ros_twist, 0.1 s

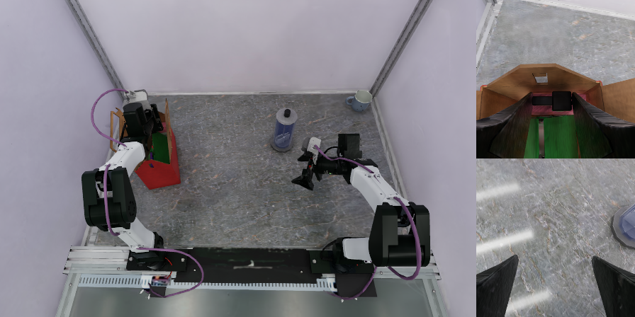R 283 -171 126, 28 86 -43, 95 -32 -1, 86. L 483 365 155, 90 15 -42, 18 -98 2, 43. Camera -153 -5 970, 50 4 -87, 2 -100 -4

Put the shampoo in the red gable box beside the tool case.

right_twist: {linear: {x: 0.000, y: 0.000, z: 0.000}, angular: {x: 0.00, y: 0.00, z: 0.00}}
right_gripper: {position: 0.086}
left_twist: {linear: {x: 0.000, y: 0.000, z: 0.000}, angular: {x: 0.00, y: 0.00, z: 0.00}}
left_gripper: {position: 0.020}
